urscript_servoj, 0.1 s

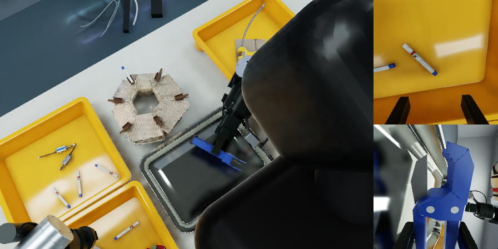R joints -43 -17 10 -46 -85 93 55, 221 -38 53, -41 84 -36, -16 32 93, 47. L joints -10 22 28 -111 26 101 -66, 223 400 71, 5 0 -100, 18 98 1, 63. Camera 89 156 891, 28 -19 -94, -57 -82 0
servoj([-0.7554, -0.2964, 0.1720, -0.7986, -1.4769, 1.6314, 0.9557]) # right
rq_move(64) # right
servoj([-0.1786, 0.3900, 0.4805, -1.9367, 0.4496, 1.7698, -1.1550]) # left
rq_move(2) # left

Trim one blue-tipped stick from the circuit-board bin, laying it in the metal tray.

rq_move(79) # right
servoj([-0.1793, 0.3565, 0.4897, -1.9201, 0.4167, 1.7588, -1.3325]) # left
rq_move(3) # left
